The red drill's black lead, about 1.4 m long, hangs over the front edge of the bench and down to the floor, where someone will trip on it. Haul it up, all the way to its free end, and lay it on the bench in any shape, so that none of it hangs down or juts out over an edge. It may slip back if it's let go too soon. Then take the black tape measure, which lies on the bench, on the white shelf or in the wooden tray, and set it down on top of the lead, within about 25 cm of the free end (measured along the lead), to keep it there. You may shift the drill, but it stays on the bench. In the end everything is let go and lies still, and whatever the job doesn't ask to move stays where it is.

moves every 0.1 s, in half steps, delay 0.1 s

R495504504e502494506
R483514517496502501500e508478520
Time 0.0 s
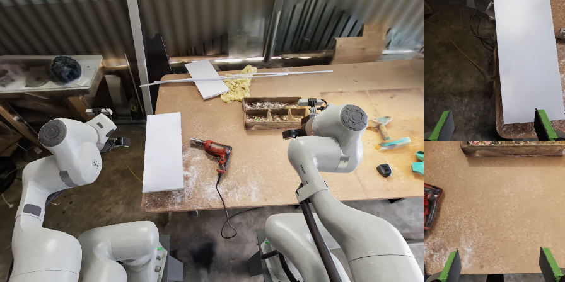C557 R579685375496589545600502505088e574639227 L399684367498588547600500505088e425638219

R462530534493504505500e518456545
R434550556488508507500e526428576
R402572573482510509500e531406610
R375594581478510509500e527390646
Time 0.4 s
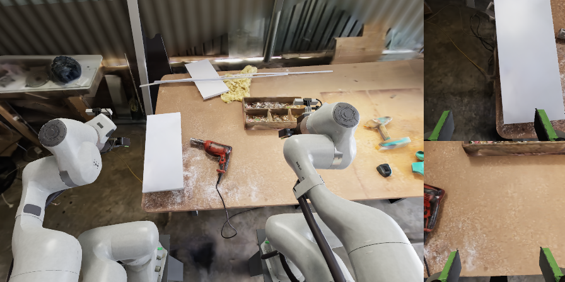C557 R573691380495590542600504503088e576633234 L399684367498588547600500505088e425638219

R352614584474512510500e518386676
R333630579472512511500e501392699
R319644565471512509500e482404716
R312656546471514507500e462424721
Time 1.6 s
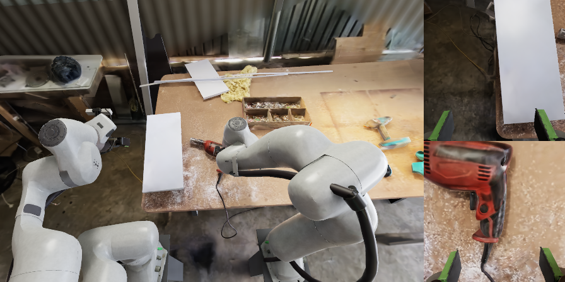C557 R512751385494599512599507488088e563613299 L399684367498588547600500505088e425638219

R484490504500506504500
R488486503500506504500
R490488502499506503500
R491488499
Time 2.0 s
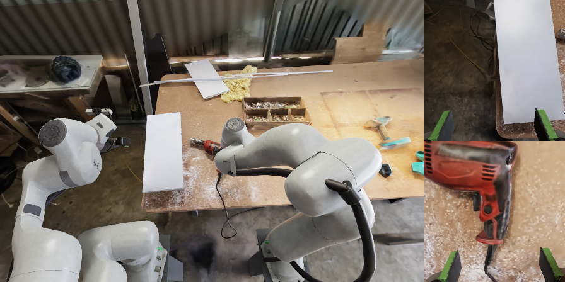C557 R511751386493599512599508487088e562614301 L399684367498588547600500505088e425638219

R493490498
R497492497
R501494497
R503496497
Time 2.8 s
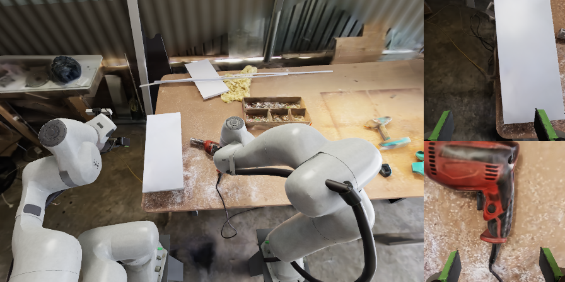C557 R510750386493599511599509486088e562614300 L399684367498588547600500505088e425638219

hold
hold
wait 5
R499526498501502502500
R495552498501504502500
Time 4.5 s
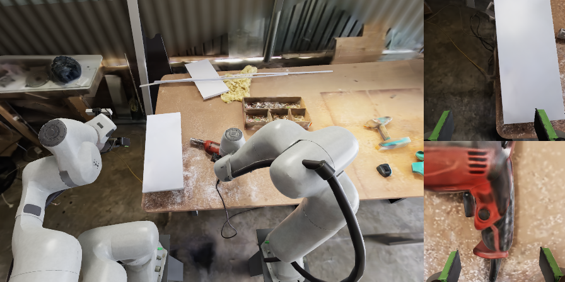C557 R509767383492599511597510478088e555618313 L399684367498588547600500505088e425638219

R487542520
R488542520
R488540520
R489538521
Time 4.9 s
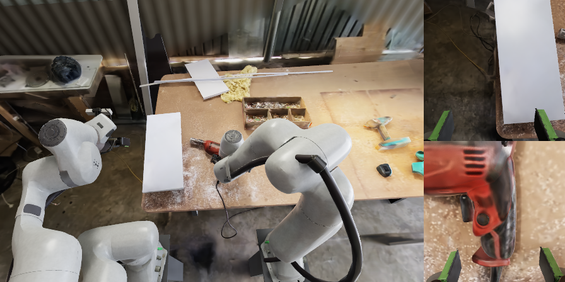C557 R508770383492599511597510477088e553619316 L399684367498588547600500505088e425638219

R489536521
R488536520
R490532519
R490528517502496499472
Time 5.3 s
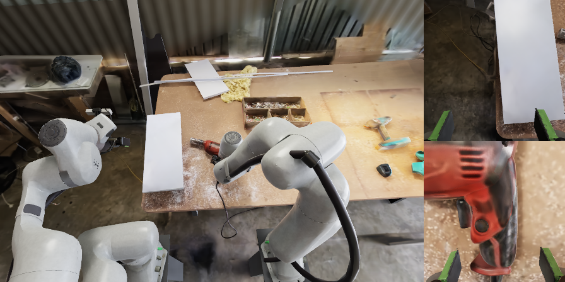C557 R508773384492599511597510477088e552620318 L399684367498588547600500505088e425638219

R490522517502496499472
R490518517502496499474
R491516516502496499489
R491516516
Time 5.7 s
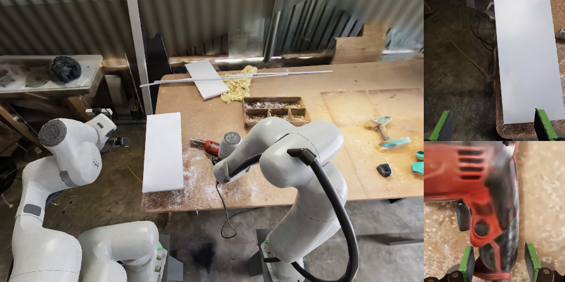C557 R508774384492599511597510478060e551621320 L399684367498588547600500505088e425638219

R492516514
R495512510
R500508506
R503502503
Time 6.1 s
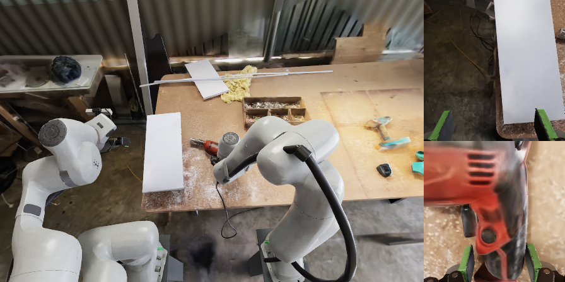C557 R506776386492599511597510479060e550622322 L399684367498588547600500505088e425638219

R505496502
R504494500
R502494499
R501494497
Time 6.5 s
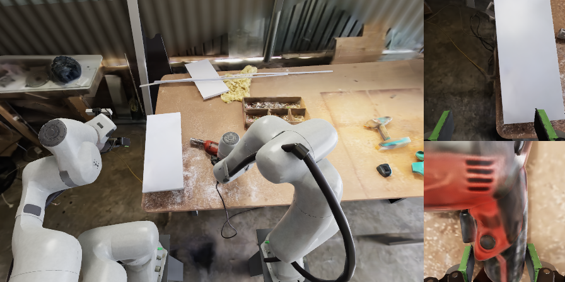C557 R507776386492599511597510479060e550623322 L399684367498588547600500505088e425638219

R499494496
R499494496
R499494496
R499494496
R500494496
R500496496
R500496496
R502498495
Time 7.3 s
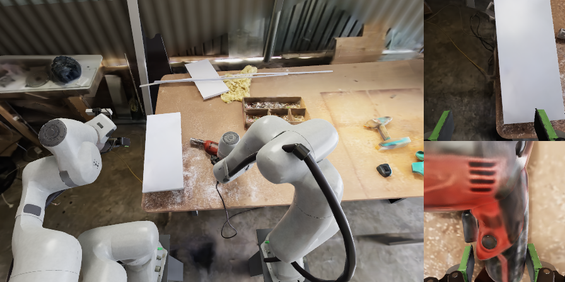C557 R506776387492599512597510479060e550623322 L399684367498588547600500505088e425638219

R504500494
R504500494
R504502494
R504500494
R503500497
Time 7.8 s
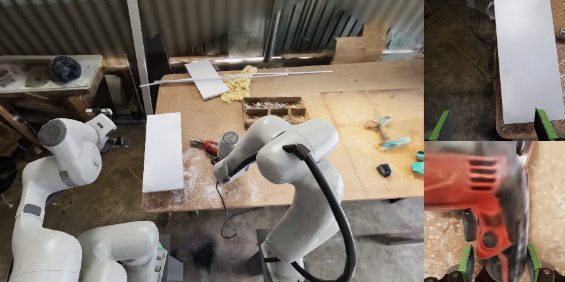C557 R507776386492599511597510479060e550623322 L399684367498588547600500505088e425638219

R501498497500500500460
R502498499500500500460
R500500500500500500460
R500500500500500500460
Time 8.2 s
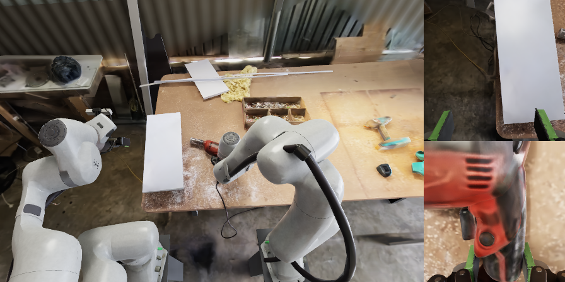C557 R507776386492599511597510479049e550622322 L399684367498588547600500505088e425638219

R500500500500500500460
R500500500500500500460
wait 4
R499496520
R498492537
R496492562
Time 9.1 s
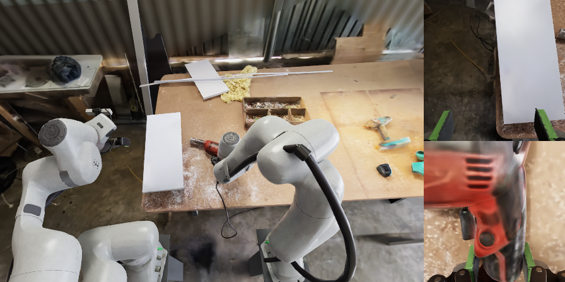C557 R507775386492599511597510479049e550623322 L399684367498588547600500505088e425638219

R495490586
R492492615
R487496636
R479498644509502505490
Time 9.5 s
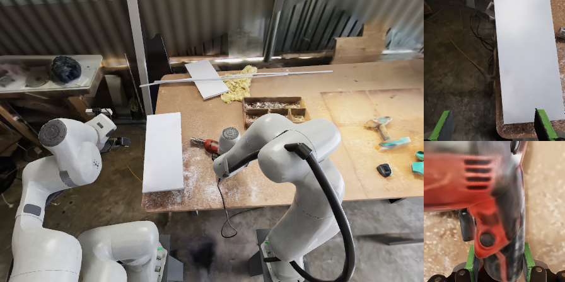C557 R509775391495600507598506480049e551624324 L399684367498588547600500505088e425638219

R472498664511504506490
R472500668509502507490
R476502651509500505490
R476502653509500505490
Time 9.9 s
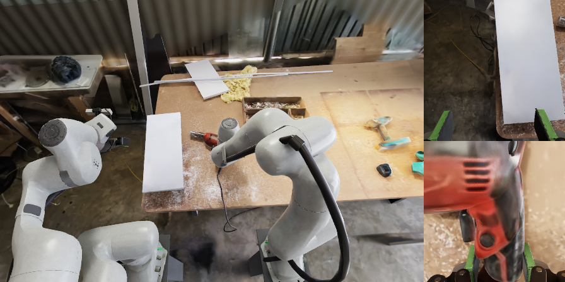C557 R508774404494600508597507479049e551627330 L399684367498588547600500505088e425638219

R476504651508500503490
R477506638506498504490
R477506644508498503490
R479506648508498503490
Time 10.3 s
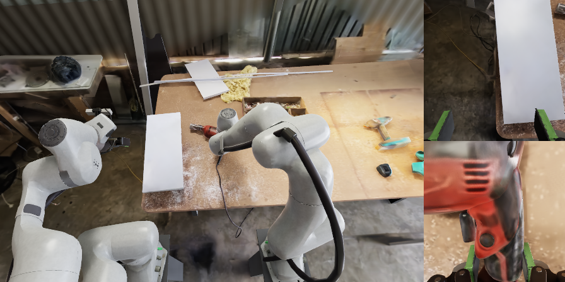C557 R507773418494599508597507478049e550631336 L399684367498588547600500505088e425638219

R480508639508498503490
R480510641508498503490
R479510644509498505490
R481510637508498503490
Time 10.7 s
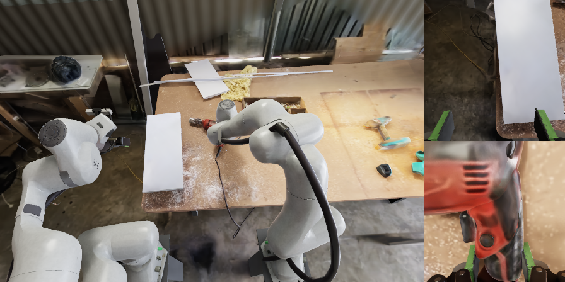C557 R506773432494599508597508478049e549637342 L399684367498588547600500505088e425638219

R481512628508498503490
R482514612508498503490
R483514604508498503490
R482514586508498503490
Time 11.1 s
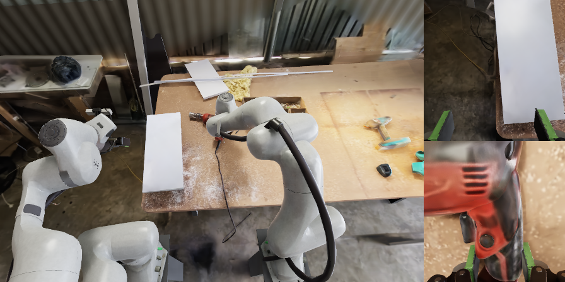C557 R505773442494599509597508478049e549642347 L399684367498588547600500505088e425638219

R486514579508498503490
R485514572506498504490
R488514567506498504490
R488514567506498504490
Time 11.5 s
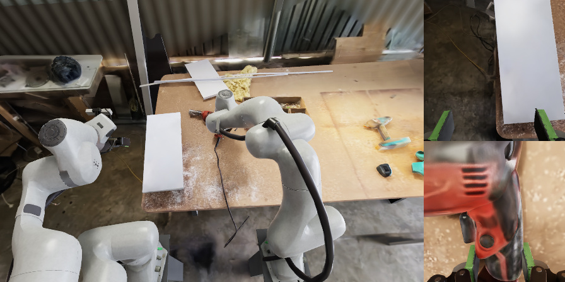C557 R505773445494599509597508478049e548645349 L399684367498588547600500505088e425638219

R488516567506498504490
R486516568508498503490
R486516563508498503490
R487516559508498503490
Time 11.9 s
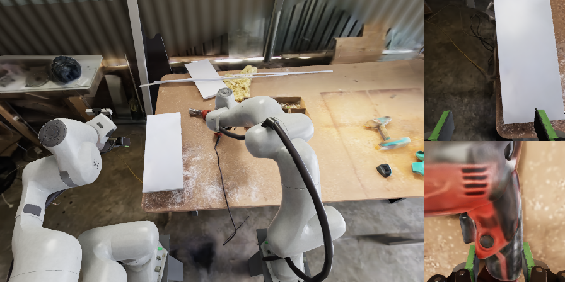C557 R505774448494599508597508478049e548646350 L399684367498588547600500505088e425638219

R487516555508498503490
R487516550508498503490
R489516549508498503490
R489516547508498503490
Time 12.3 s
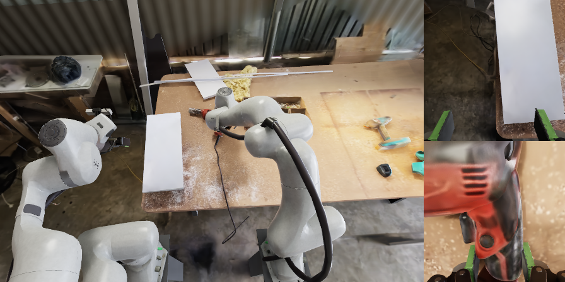C557 R504774449494599509597508478049e548647351 L399684367498588547600500505088e425638219

R488516546506500504490
R488512539506500504490
R488510530
R490510519
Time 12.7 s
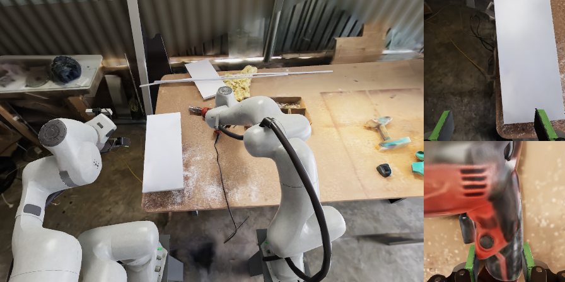C557 R504774454493599510597509479050e548650352 L399684367498588547600500505088e425638219

R492510507
R493508498
R500500500
hold
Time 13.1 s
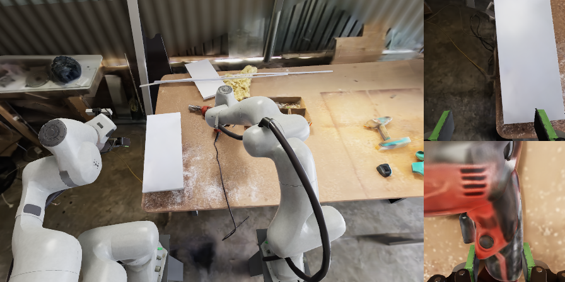C557 R504774455493599511597510479050e547651353 L399684367498588547600500505088e425638219

hold
hold
hold
hold
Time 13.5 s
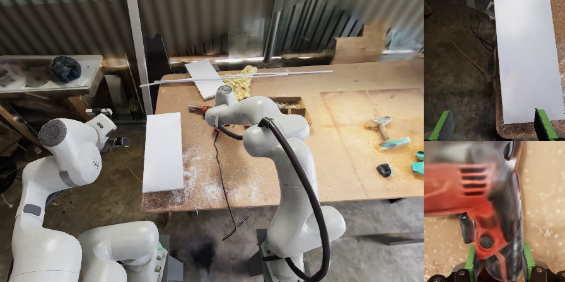C557 R504774456492599512597510479050e547651353 L399684367498588547600500505088e425638219

R500500496
R500500496
R500500496
R500500496500500500532
R500500496500500500532
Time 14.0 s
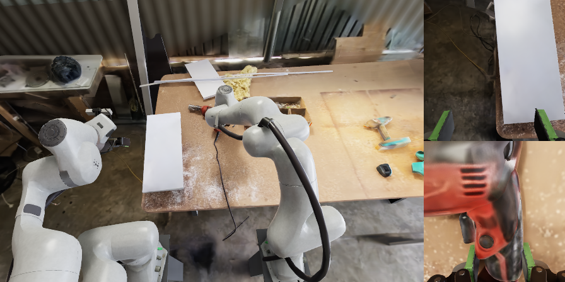C557 R503774456492599512597510479053e547652354 L399684367498588547600500505088e425638219

R500500496500500500532
R502502488497500499524
R502502478493500498512
R501498474493498498500
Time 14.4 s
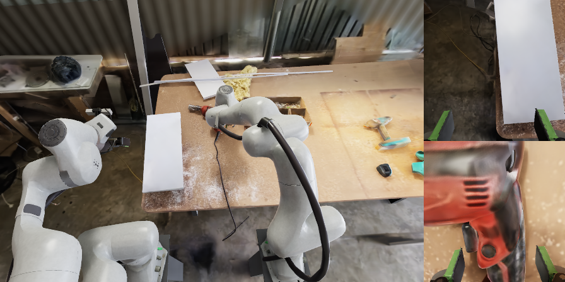C557 R504775458492599514597511479081e547653354 L399684367498588547600500505088e425638219

R499494477495498498500
R498492479
R499492481
R500490485
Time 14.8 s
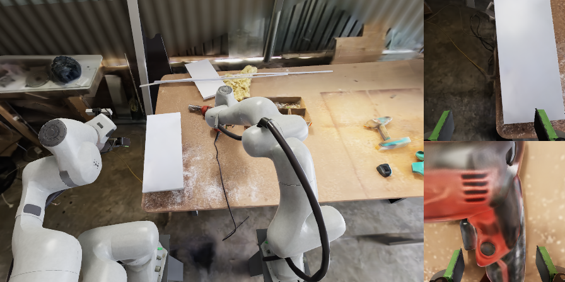C557 R503776457493599512597510479081e547652354 L399684367498588547600500505088e425638219

R504492488
R505494490
R506468487
R508440486
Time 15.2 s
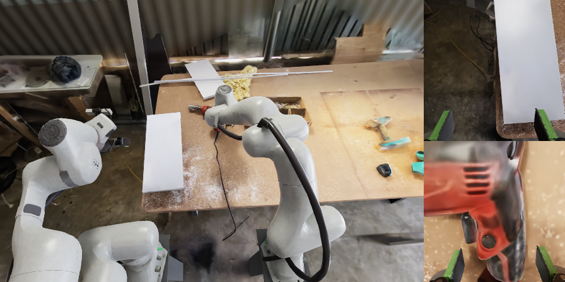C557 R503773455493599511597509480081e547649352 L399684367498588547600500505088e425638219

R510402483
R513376480
R535372465
R554378451498498501500
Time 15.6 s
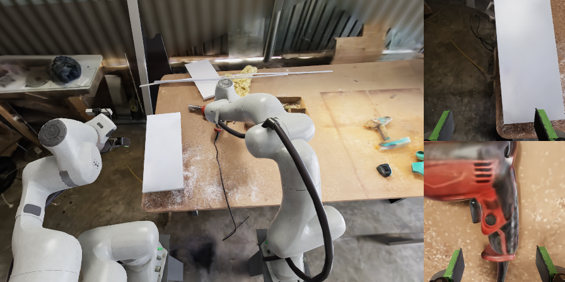C557 R505758453493599512598509480081e550642347 L399684367498588547600500505088e425638219

R572414442497494499500
R580444436497492499500
R577470440497492499500
R575484440498492501495
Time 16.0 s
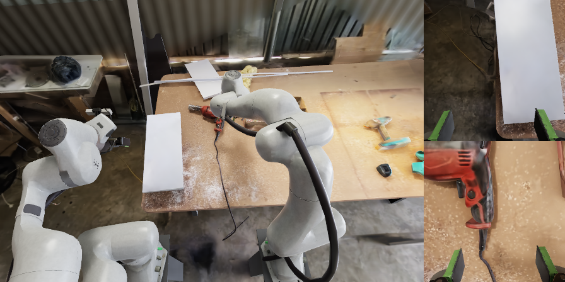C557 R517745444495599509598506484081e555630336 L399684367498588547600500505088e425638219

R572486444500492500495
R570484449503492501500
R571482451503492501500
R573480452503492501500
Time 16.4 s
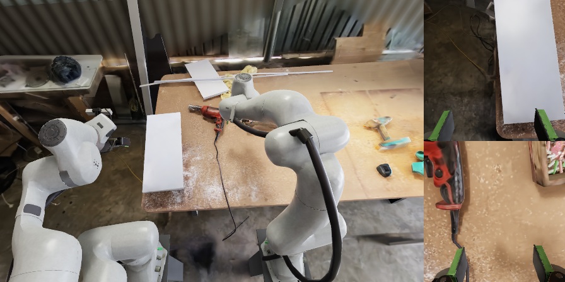C557 R527744435497600507599504488076e560625329 L399684367498588547600500505088e425638219

R572478454504494500500
R573476456504494500500
R575476455504492500500
R576476457504492500500
